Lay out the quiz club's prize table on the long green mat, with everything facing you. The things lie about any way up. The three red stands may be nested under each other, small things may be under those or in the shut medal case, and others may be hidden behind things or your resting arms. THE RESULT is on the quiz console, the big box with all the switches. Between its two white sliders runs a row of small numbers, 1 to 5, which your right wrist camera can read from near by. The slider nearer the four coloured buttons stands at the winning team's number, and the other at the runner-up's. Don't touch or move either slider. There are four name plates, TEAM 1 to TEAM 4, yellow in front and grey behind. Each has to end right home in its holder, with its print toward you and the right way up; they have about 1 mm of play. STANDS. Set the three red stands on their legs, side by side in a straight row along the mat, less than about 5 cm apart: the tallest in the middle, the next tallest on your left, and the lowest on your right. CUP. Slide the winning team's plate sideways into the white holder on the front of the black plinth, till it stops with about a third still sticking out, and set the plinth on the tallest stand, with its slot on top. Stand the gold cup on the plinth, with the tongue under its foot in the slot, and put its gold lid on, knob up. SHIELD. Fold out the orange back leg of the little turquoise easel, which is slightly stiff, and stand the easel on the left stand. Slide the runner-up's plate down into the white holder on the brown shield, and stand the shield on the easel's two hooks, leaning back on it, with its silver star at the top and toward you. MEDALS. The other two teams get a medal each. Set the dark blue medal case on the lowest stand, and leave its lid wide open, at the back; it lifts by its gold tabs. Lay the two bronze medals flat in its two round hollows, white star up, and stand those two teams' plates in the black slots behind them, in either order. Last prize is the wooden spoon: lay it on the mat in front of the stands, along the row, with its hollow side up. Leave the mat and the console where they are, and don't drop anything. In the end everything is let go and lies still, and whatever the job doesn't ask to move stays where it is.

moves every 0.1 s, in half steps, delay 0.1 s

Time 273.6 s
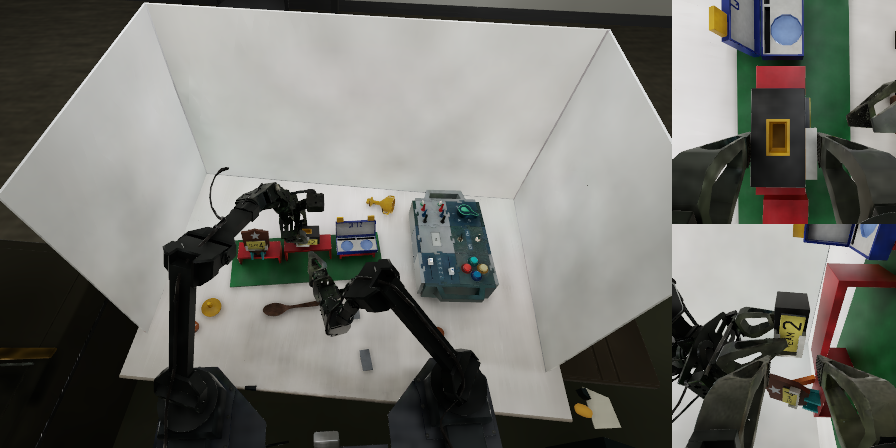C555 R484736389467500594501600501041 L480736406535594502492501600051

R527494512500508500500
R530494512500508500500
R524494512500508500500
R516496511501506502500
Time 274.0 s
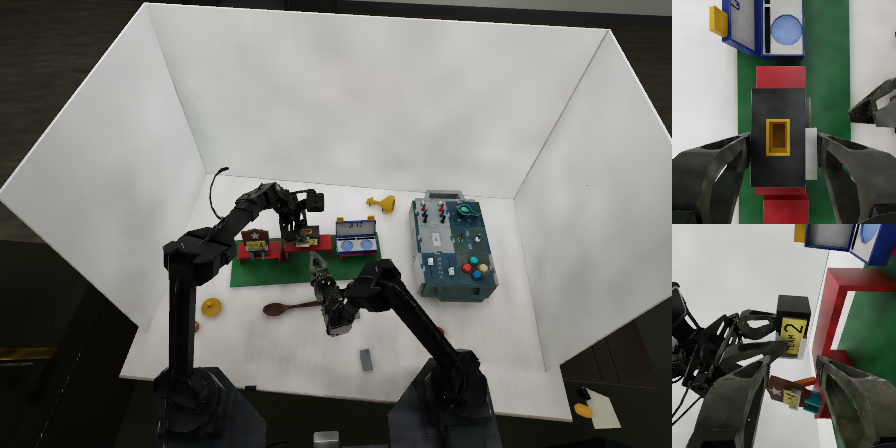C555 R486736389468500595501600501041 L480736406535594502492501600051

R510496507
R505498504
R503504500
hold
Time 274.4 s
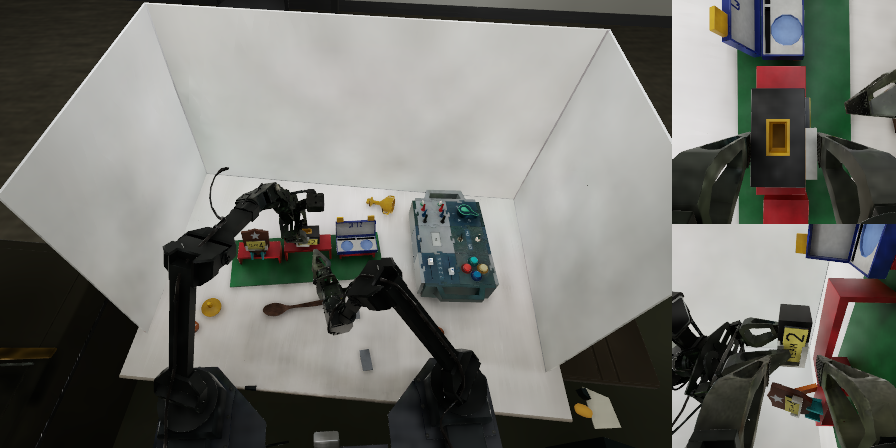C555 R487735390470499595501600501041 L480736406535594502492501600051

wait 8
L499508498500500497490
L502516499502500493490
L500520500504498492490
L496518501502498493490
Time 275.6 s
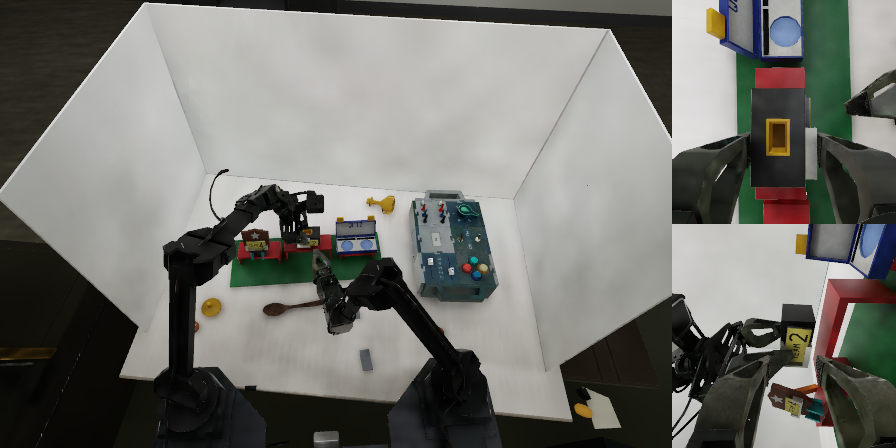C555 R487735391470499595500600501041 L480737405537593503493499600051

L497518500
L498514501
L499518498
L498522497
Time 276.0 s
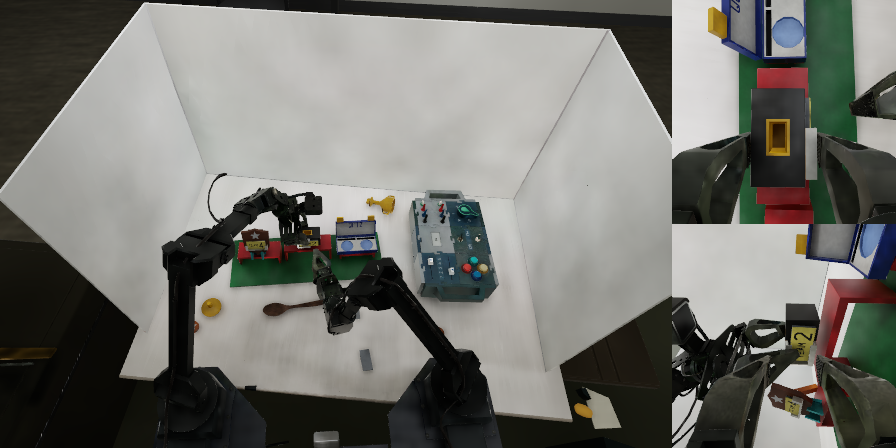C555 R487735391470499595500600501041 L480738406539592505493498600051

L498524497
L498522497
L496522495
L496518495
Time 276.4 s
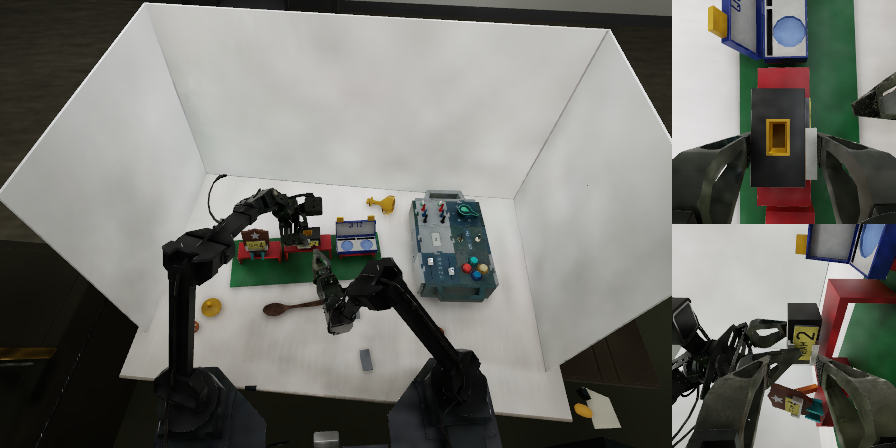C555 R487735391470499595500600501041 L480739406539592506492497600051

L496518495
L498520494
L498518494
L498514497
L497508500
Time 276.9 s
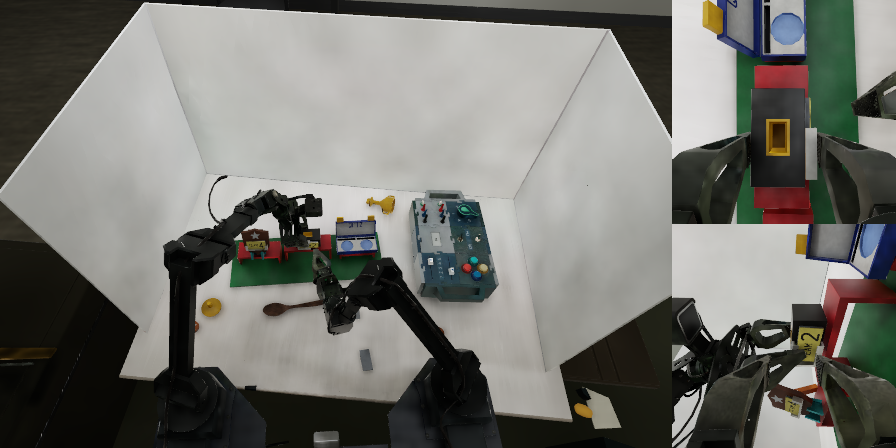C555 R487735391470499595500600501041 L480740406539592505492498600051

L497504500
hold
hold
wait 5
R500500500500500500460
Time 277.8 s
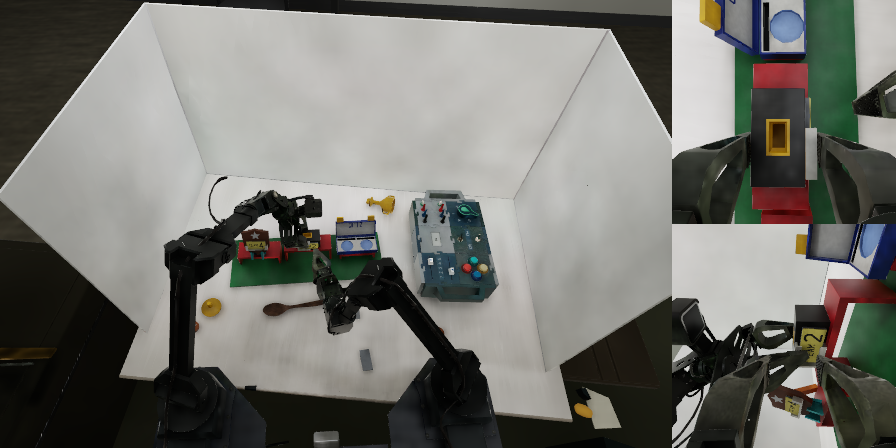C555 R487735391470499595500600501041 L480741406539592504492499600051

R499498498500500500460
R500502500499500498473
R500502500499500498492
hold
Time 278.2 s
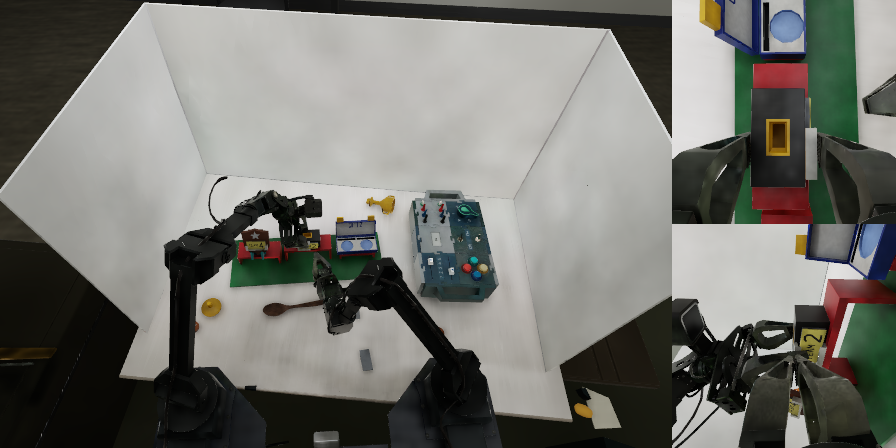C555 R488736391470499595500600501000 L480741406539592504492499600051

hold
hold
R507506512489508499500
R515516526478516497500
R520518535472522499500
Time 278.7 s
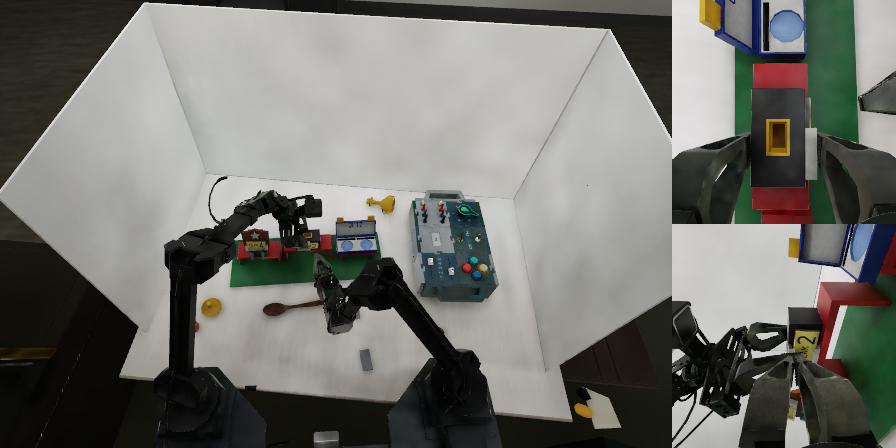C555 R489738391472505596503600496000 L480741406539592504492499600051

R514510535474522502500
R509504531482518503500
R505500529488512504500
R501494527491510504500
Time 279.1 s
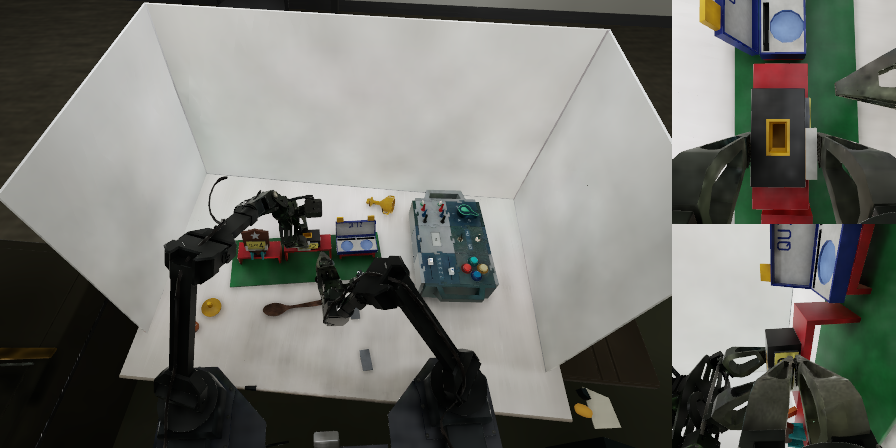C555 R492742395483520597503598480000 L480741406539592504492499600051

R499492526492508503500
R497488522495506504500
R491486522
R492486526
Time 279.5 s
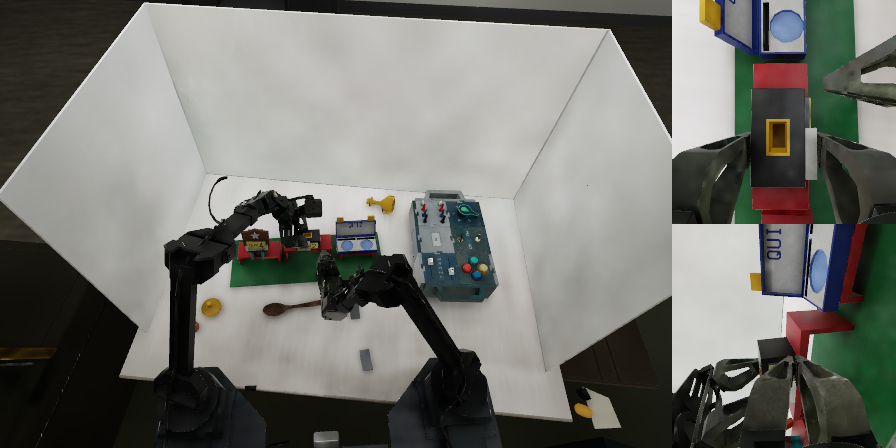C555 R493744398487526596503597474000 L480741406539592504492499600051

R492486526
R493486520
R493488513
R492490509
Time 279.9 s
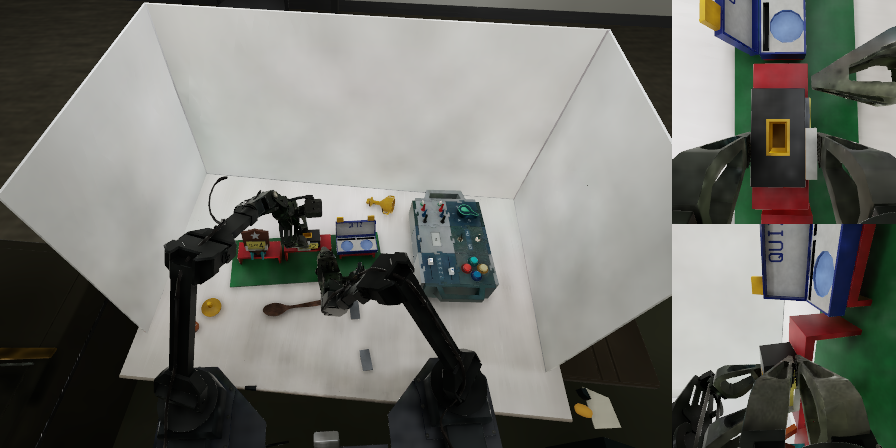C555 R493743400488526596502597474000 L480741406539592504492499600051

R490490507
R490488507
R493490508
R495492506
R496492505
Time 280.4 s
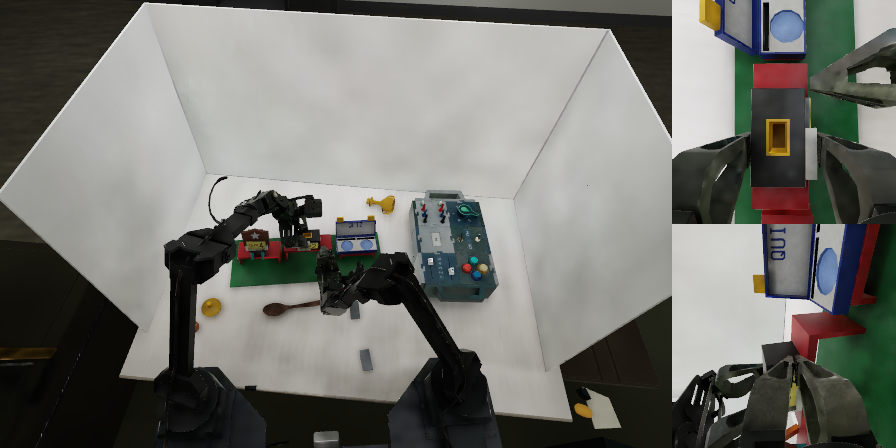C555 R492743401487525596501597475000 L480741406539592504492499600051

R498496504
R498496501
hold
hold
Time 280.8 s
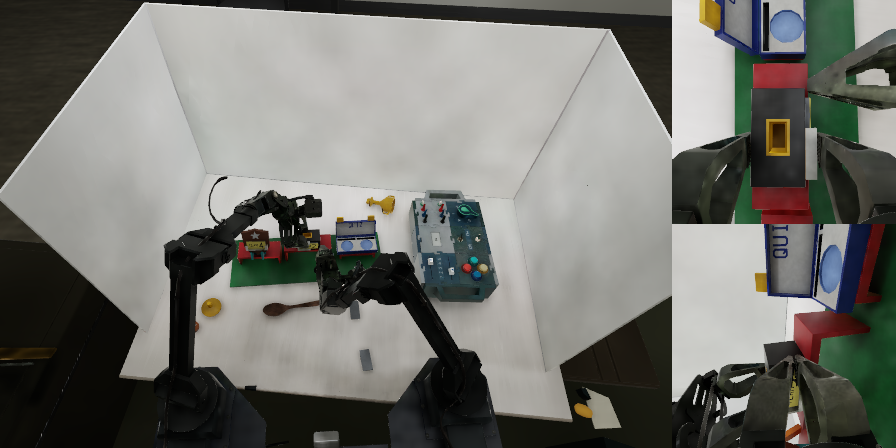C555 R492742401487525596501597475000 L480741406539592504492499600051

hold
R498498504
R495496506
R491500504
R490498503
R490498500
R489502499
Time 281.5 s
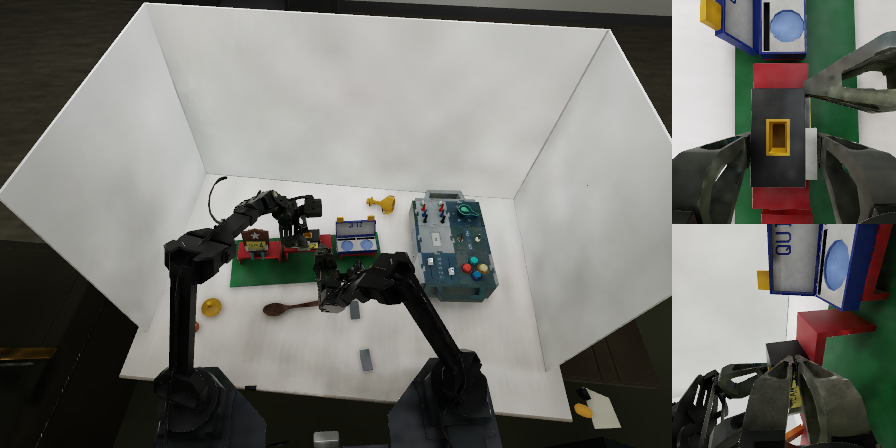C555 R491742402487525596501597475000 L480741406539592504492499600051

R488502497
R489500499
R486502498
R485502497 L503500498
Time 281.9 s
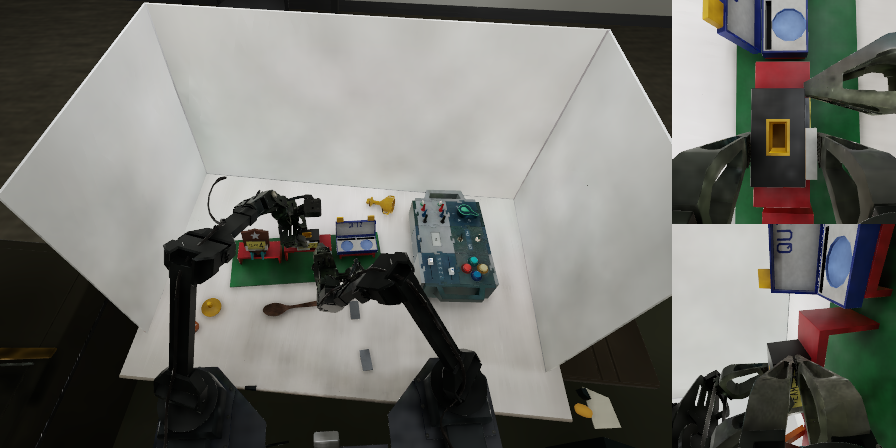C555 R490741402488525596500597475000 L479741406539592505491499600051

R485504497
R489506496 L504500499
R495508496 L506500498
R495506496
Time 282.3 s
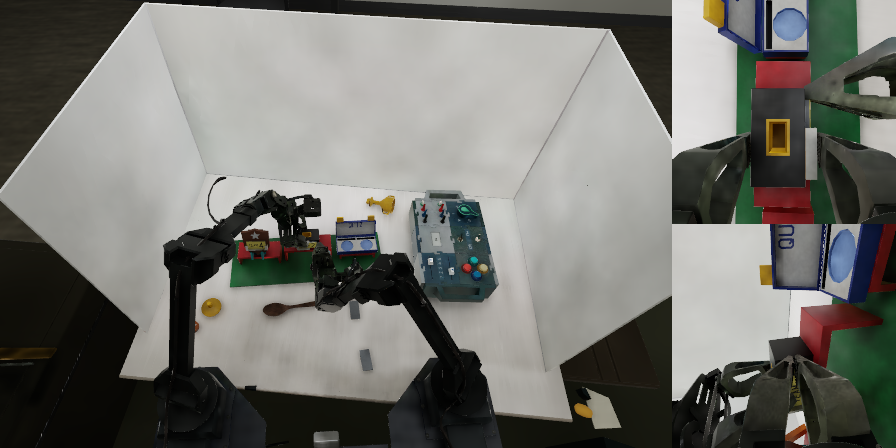C555 R489741402488524596500597475000 L479741406539592505491499600051

R495508496
R494508495
R498508497
R498506497
R498506497
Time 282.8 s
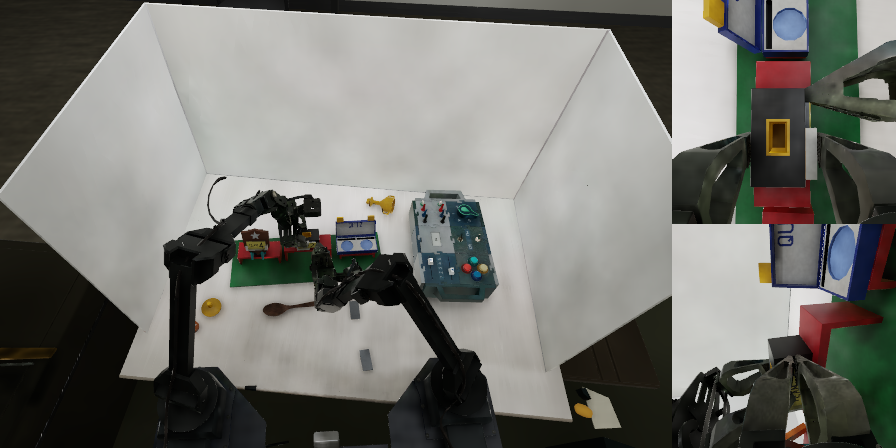C555 R489741402488524596500597475000 L479741406539592505491499600051

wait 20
R505498496
R511498494
R507492477500504500500
R505486461500508500500
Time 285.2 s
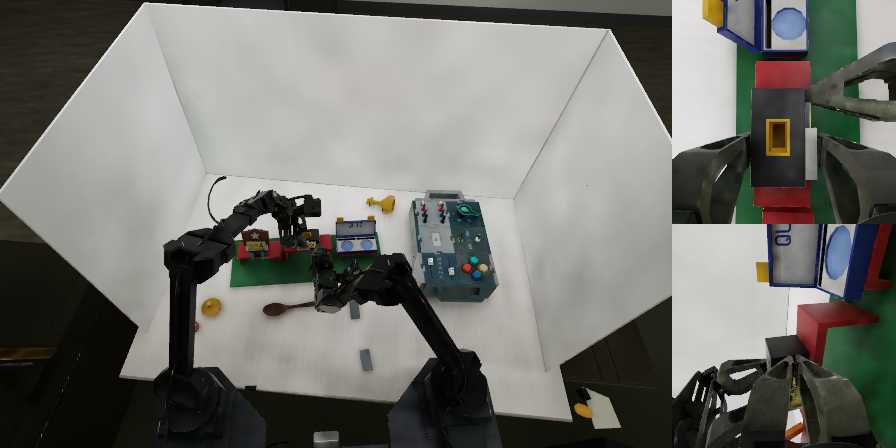C555 R489742401488525596501597475000 L479741406539592505491499600051

R506484468500508500500
R510480477501512502540
R516480485501516502540
R516480488501516502540
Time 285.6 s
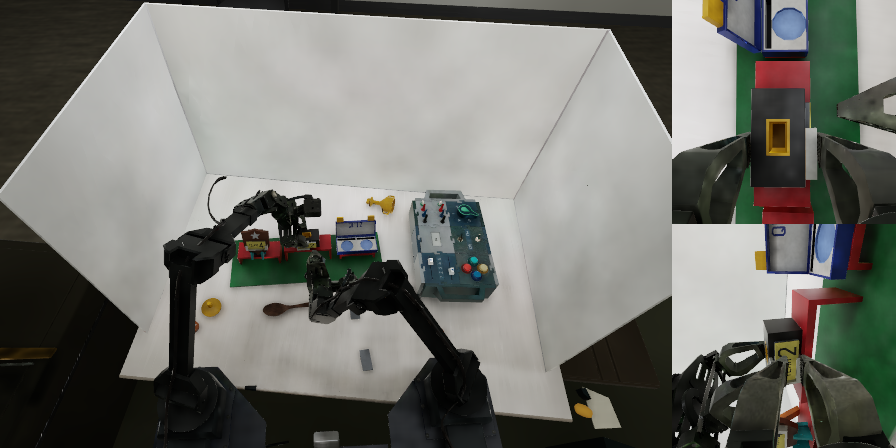C555 R487741394490525596501597475020 L479741406539592505491499600051

R507480490501514502536
R506478495502514503523
R506478498502512503510
R506480498502512503500
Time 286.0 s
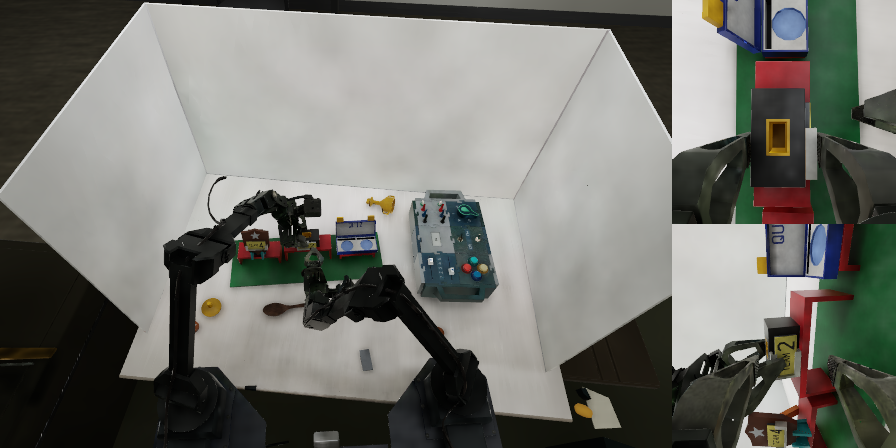C555 R486740391496525597501597475064 L479741406539592505491499600051

R506480498502512503500
R507482500501510504500
R509482506501508504500
R510484510502506503500
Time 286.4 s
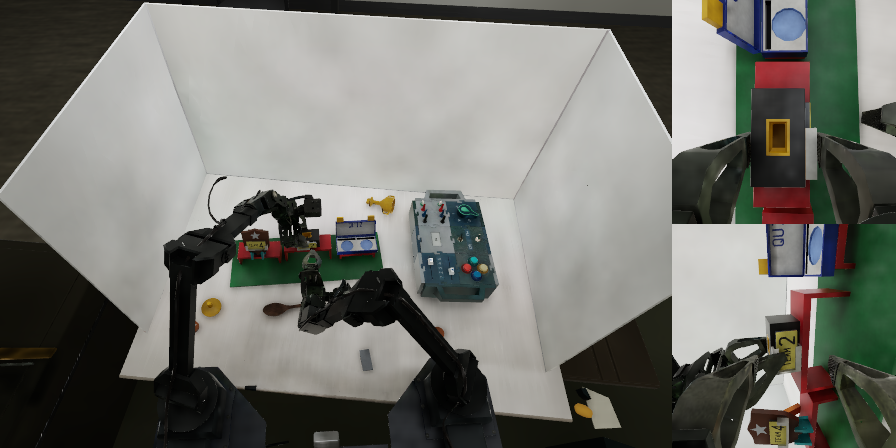C555 R486740388499525597499597475065 L479741406539592505492499600051

R511484514502506503500
R510484513502504503500
R511486511
R511486511
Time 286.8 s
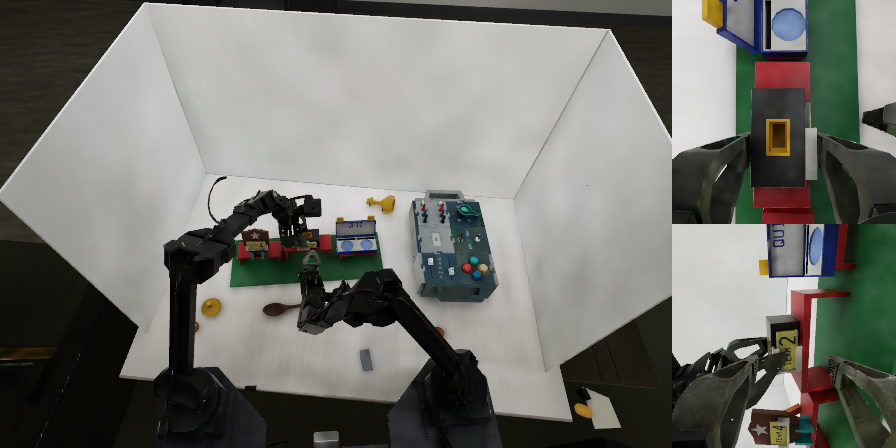C555 R486739388500525597499597475065 L479741406539592505492499600051

R510490510
R510494510
R508498507
R507500502
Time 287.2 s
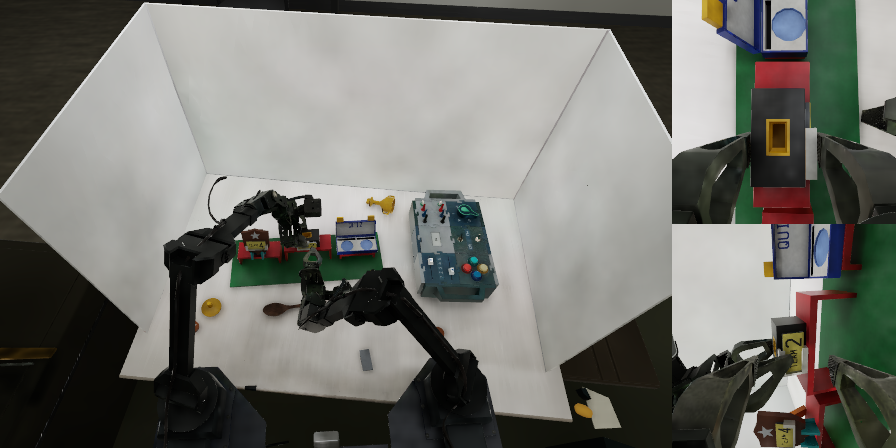C555 R486738389500524597498597476065 L479741406539592505492499600051

hold
hold
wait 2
L498500501500500500516
L500500500500500500516
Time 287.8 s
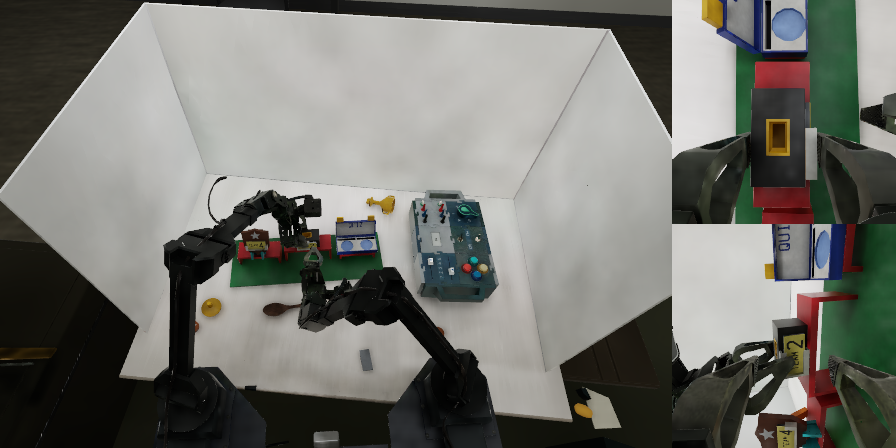C555 R487738390501524597497597476065 L479741406539592504492499600052

L499502498500500500513
L494494505
L490494507
L489496506
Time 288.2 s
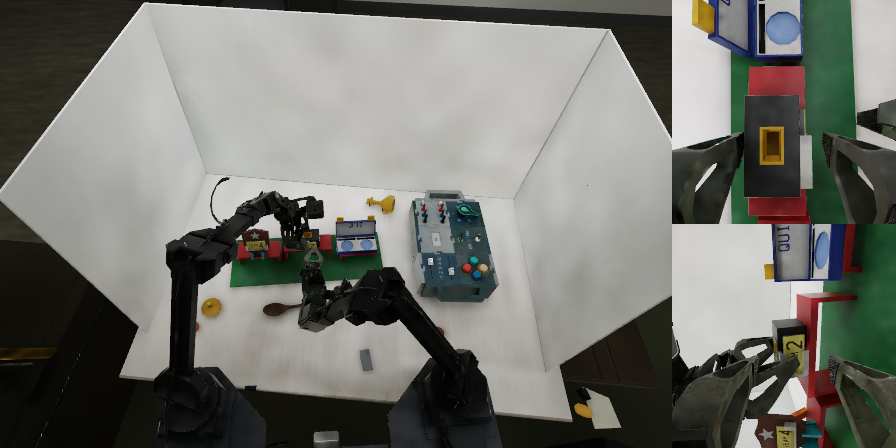C555 R487738389501524597497597476065 L481742405539592503493499600066

L489496506
R528490507 L492496503
R556486510 L492496503
R555486513 L496496501
R551476524502494496500 L497496500
R544464534507484492500 L498494501
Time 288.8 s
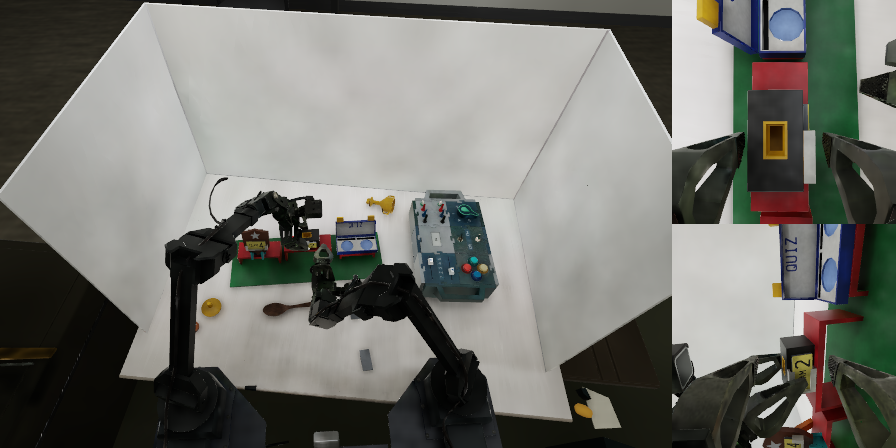C555 R494735391500523597497597477065 L480742405539592504492499600066

R545458539508482491500 L500496500
R543454543510476487500 L496488501
R533450543511468484500 L493480500
R520466530509476488500 L494486499
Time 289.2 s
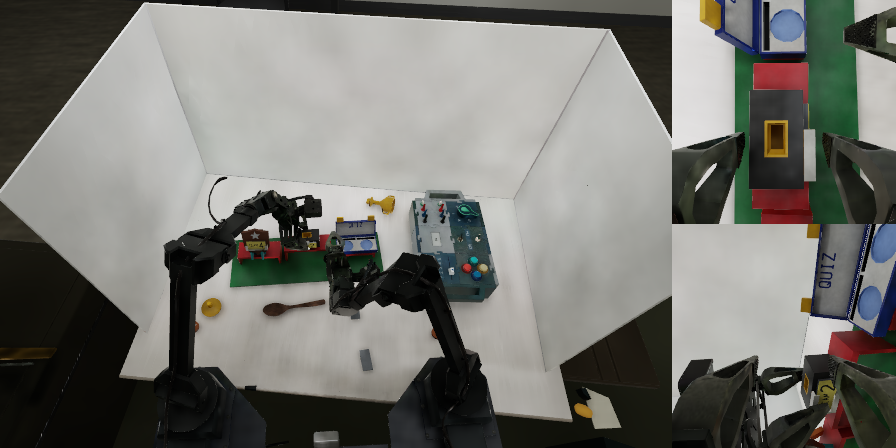C555 R501726398489518598506598483065 L480741406539592504492499600066

R520470523509476486500 L489470499
R515466519510470480500 L479452496
R521464517511470479500 L459440499
R527472515511474479500 L443444498
